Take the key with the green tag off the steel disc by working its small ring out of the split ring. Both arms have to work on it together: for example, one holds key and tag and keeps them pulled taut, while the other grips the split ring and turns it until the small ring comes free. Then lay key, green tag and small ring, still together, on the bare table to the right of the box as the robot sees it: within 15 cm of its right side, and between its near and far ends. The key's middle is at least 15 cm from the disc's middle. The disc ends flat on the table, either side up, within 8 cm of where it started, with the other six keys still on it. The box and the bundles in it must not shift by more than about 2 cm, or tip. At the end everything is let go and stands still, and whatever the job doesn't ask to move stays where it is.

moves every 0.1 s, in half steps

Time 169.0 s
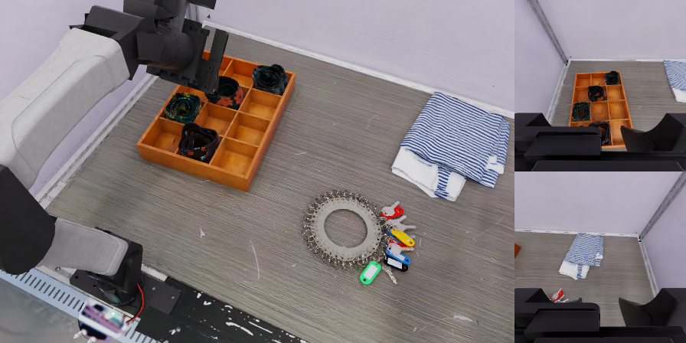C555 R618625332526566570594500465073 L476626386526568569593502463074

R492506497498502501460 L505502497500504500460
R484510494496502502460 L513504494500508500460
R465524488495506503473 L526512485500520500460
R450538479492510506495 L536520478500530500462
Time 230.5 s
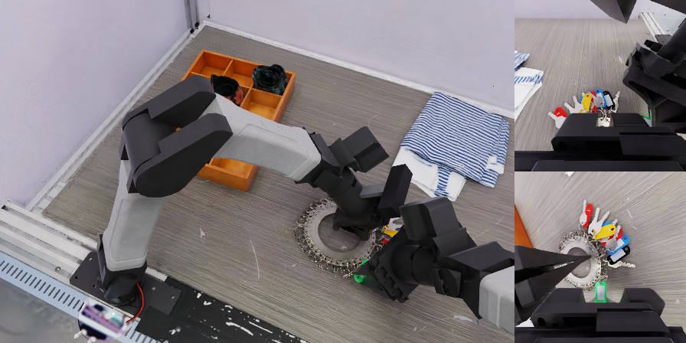C555 R550669314478588542562545436018 L558676333564571471460499408000

R459464522510492515490 L440580491495494536500
R457462525511492515490 L440580491495494536500
R455458530512492516490 L440580491495494536500
R457460527512492516490 L440580491495494536500
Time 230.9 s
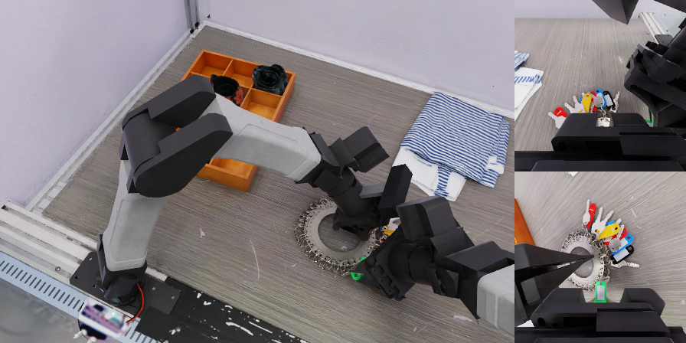C555 R549669314478588543562547437018 L558676333564571471460499408000

R457458531512492516490 L440580491495494536500
R456456532513490518490 L440580491495494536500
R455454535513490518490 L440580491495494536500
R451452537516490519490 L440580491495494536500
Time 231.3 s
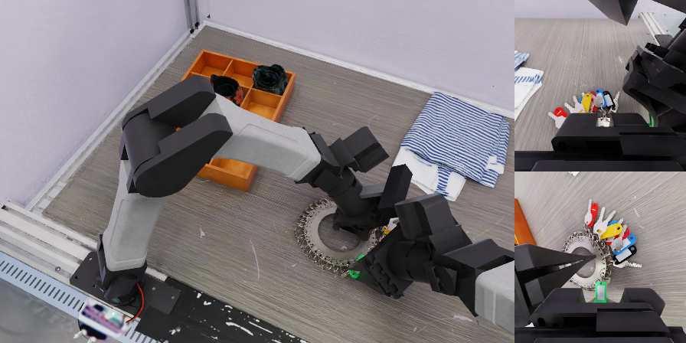C555 R548668315477587543562547437018 L558676333564571471460499408000

R450450539516490519490 L440580491495494536500
R450450539516490519490 L440580491495494536500
R450448539516490519490 L440580491495494536500
R453448536518490518490 L440580491495494536500
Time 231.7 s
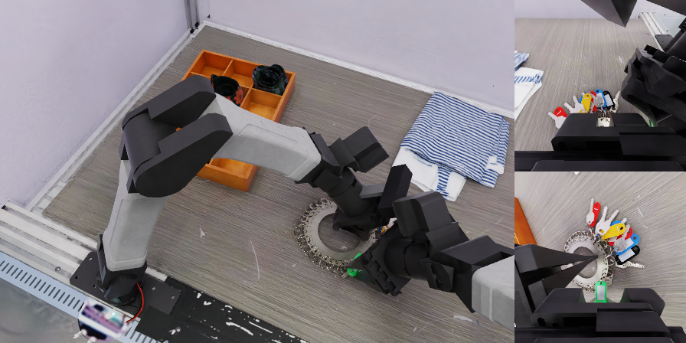C555 R548668316477587543562547437018 L558676333564571471460499408000

R455450535518490518490 L440580491495494536500
R455450535518492518490 L440580491495494536500
R455450535518492518490 L440580491495494536500
R455450535518492518490 L440580491495494536500
R456450534518490518490 L440580491495494536500
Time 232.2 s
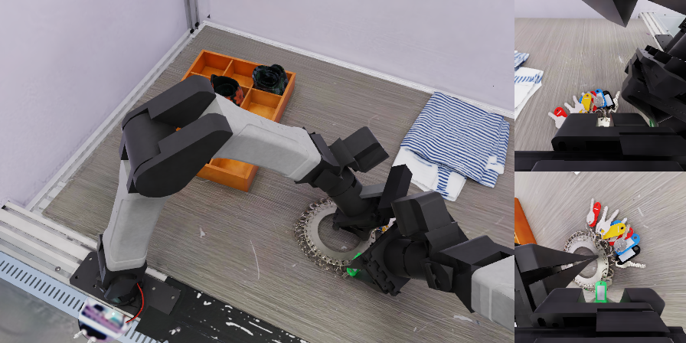C555 R547668316477587543562547437018 L558676333564571471460499408000

R456450534518490518490 L440580491495494536500
R458450533518490518490 L441580493495494536500
R458450533516492519490 L441580493495494536500
R458450533518492518490 L443580492495494536500
R458452533516492519490 L443580492495494536500
R460452532518490518490 L443580492494494534500
R461452534518492518490 L443580492494494534500
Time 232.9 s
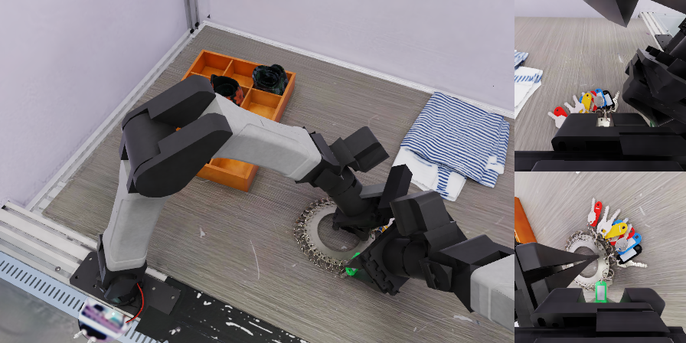C555 R547668316477587543562548437018 L558676333564571471460498408000

R461452534518492518490 L443580492494494534500
R461452534518492518490 L443580492494494534500
R464454531517492516490 L447576492496494533500
R467456529517492516490 L450572493497494530500
R478464524516494515490 L460560495497496526500
R486470518518496514490 L468548498499496521500
R495476513519498511490 L476536500499496516500
R505484506518500509490 L487522504500496509500
R513492500516502506490 L489510505501496506515
R522500494512504503490 L490498507503498505515
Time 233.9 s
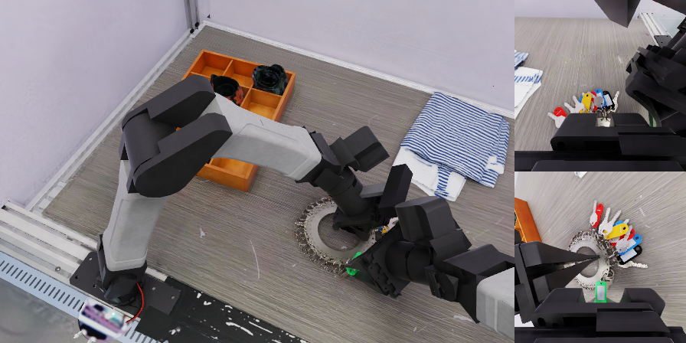C555 R547667316475584548560552439018 L558676332564571470459498409008

R526506490509504500490 L487490502503506505514
R531516481505504496490 L487486504505512506500
R529520482502504495490 L483484493507524505500
R528524480498504492490 L483486484506532504500
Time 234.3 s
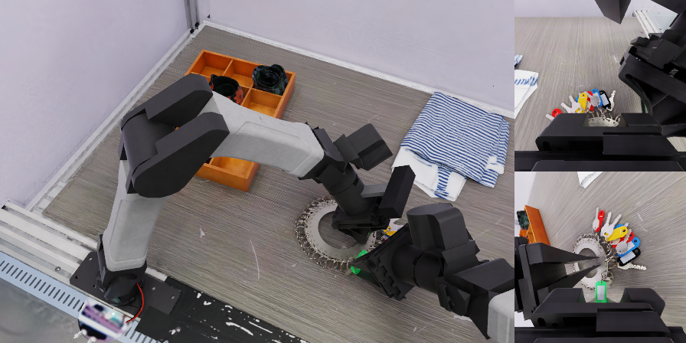C555 R549666316474580553558557442018 L556675332560573468454498411014

R528530480494504492490 L486488480504532503500
R528532480493504490490 L490488474501532502500
R528532480491504491490 L493490472498530501500
R527530478491504491490 L495492471498530501500
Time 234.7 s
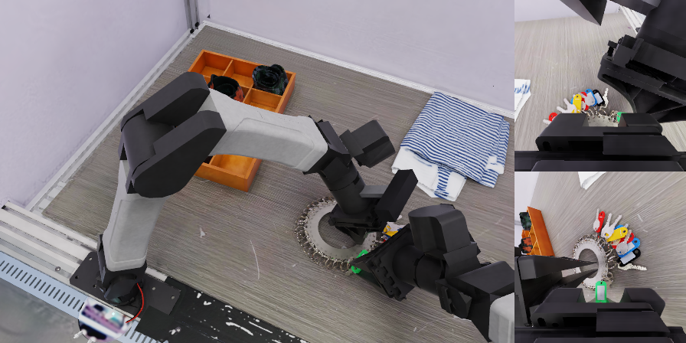C555 R549666316474580554557558442018 L555672330555575462444500417014

R527530478491504491490 L494496469496530502500
R527530478491502491490 L496502473496522502500
R525532479490502489490 L497504470495522503500
R525532477490502489490 L497506470495522503500
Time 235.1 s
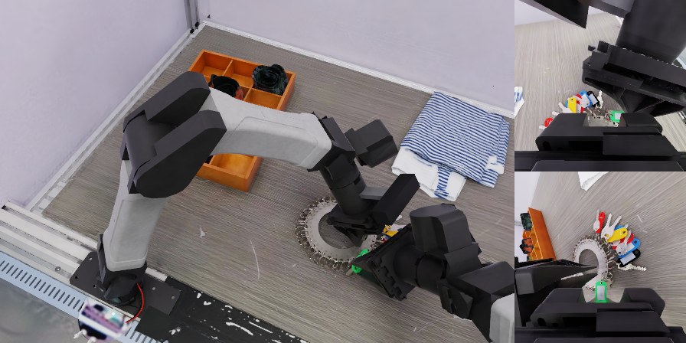C555 R549665316474580555557558442018 L553672328551575458437499423014

R525532477490502489490 L501504475496518500500
R525532477490502489490 L503502479496514500500
R525532477490502489490 L503502483496510500500
R525532477490502489490 L506500484496508500500
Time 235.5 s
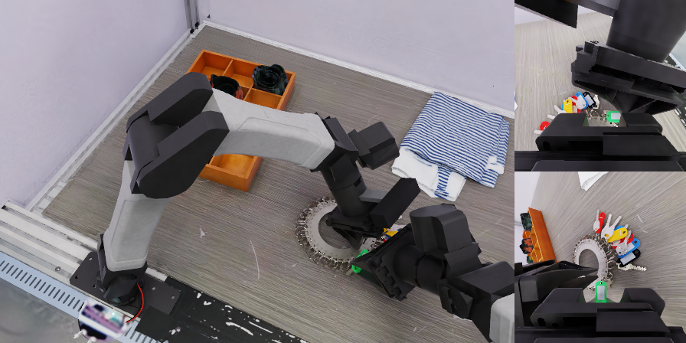C555 R549666316474580554557558442018 L553672327548576456433499425014

R525532477490502489490 L507502486495508498500
R524530480491502491490 L507502488496506497500
R519522484492502493490 L507502488496506497500
R515514489495502494490 L507502488495506498500
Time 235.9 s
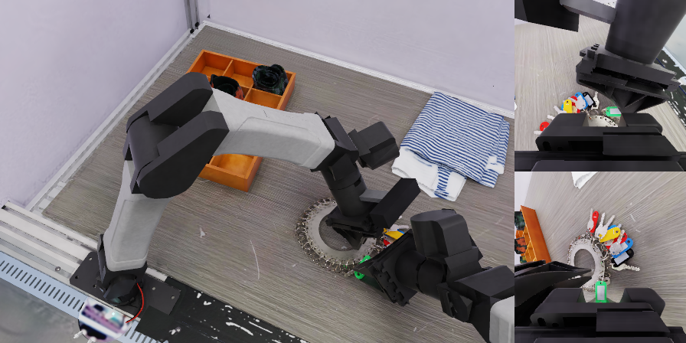C555 R551668315475581553558556441018 L553672327548576455433499426014

R511510490496502495490 L507502488495506498500
R511510490496502495490 L507502488496506497500
R511510490496502495490 L507502488497506499500
R511510490496502495490 L507502488497506499500
R511510490496502495490 L507502488497506499500
R509510491496502495490 L508502489496506497500
R509510491496502495490 L508502489496506497500
R509512491496502495490 L506502490
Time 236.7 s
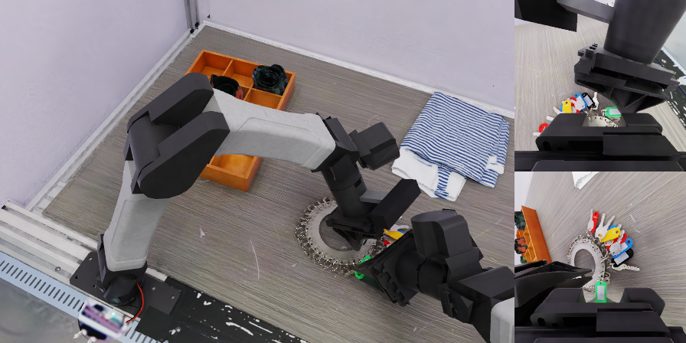C555 R551668315475581553558556441018 L553672327548575455432498426014

R509512491496502495490 L506502490
R509512491496502495490 L506502490
R509510491496502495490 L507502492
R509510491496502495490 L507502492
R507510492496502495490 L507502492
R507508492494502496490 L507502492
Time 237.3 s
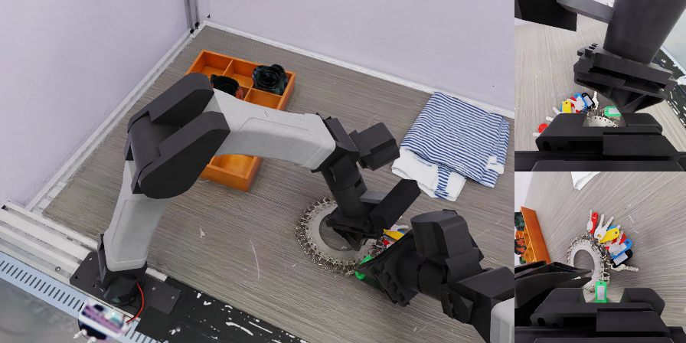C555 R551668315476581553558556441018 L553672327548575454432498427014

R507508492494502496490 L507500492
R506508490494500496490 L505500493
R505508493 L505498496
R505506493 L503498496
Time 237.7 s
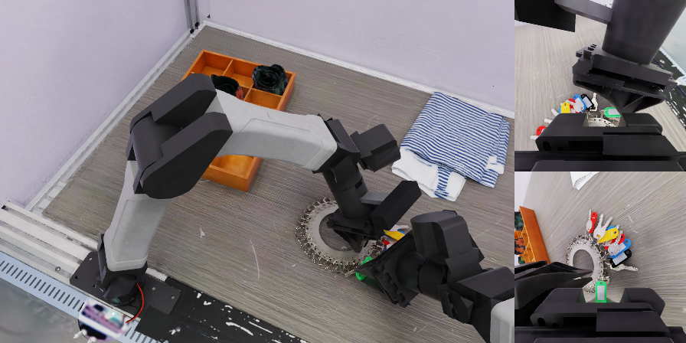C555 R551668314476582553559555441018 L553672326547575453431498427014

R505506493 L503498496
R505506493 L504498498
R505506493 L504498498
R505506493 L504498498
R505504496 L504498498
R504504498 L504498498
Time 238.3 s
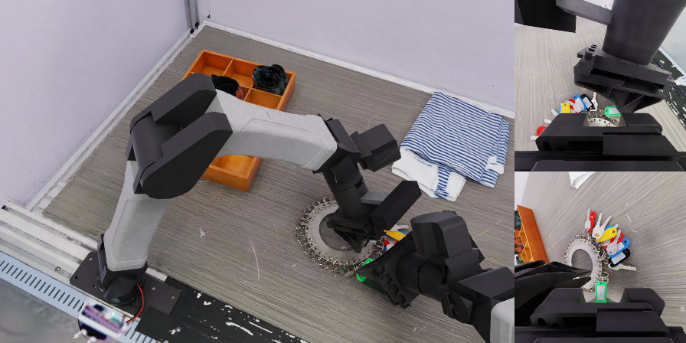C555 R551669314477582552559555440018 L553672326547574453431498427014

R504504498
R504504498
R504504498
R504504498
R504504498
R504504498
